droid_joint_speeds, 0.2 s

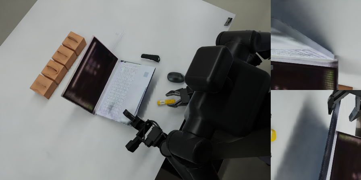R joints 38 -40 47 -117 -1 -7 -24, 137 -27 48, 74 53 -41, 58 -81 0, 52. L joints 47 22 -11 -139 108 -13 28, 282 159 106, 77 -28 -58, 62 8 78, 63. Camera 135 360 1325, 14 -26 -95, -87 -48 0

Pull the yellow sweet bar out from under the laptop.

[0.21, -0.31, -0.10, -0.46, -0.07, 0.12, -0.09, 0.51, -0.02, -0.03, -0.05, 0.28, 0.04, 0.03, -0.13, 0.42]
